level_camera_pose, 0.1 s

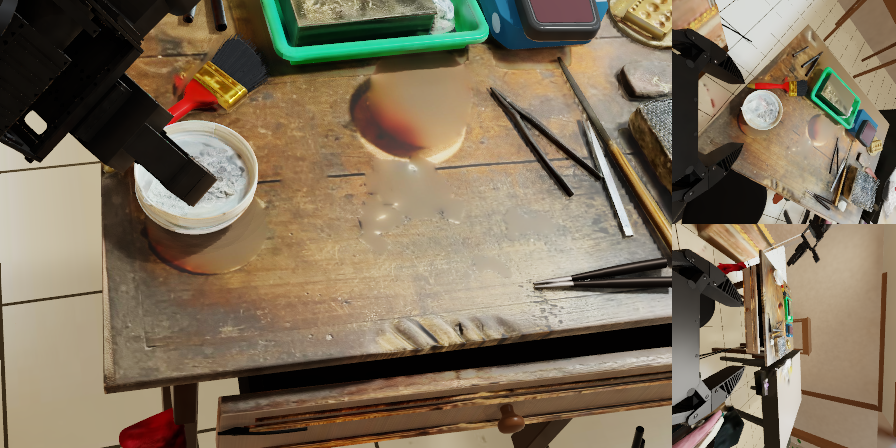R 515 482 6, -14 27 95, 99 1 14, 94. L -62 578 457, 28 87 41, 74 7 -67, 94. Camera 711, 11 82 56, 99 -14 0
R629621252486527595599501514094 L484645364528587541574507433094

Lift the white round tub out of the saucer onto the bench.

L492650363519590539572514432094
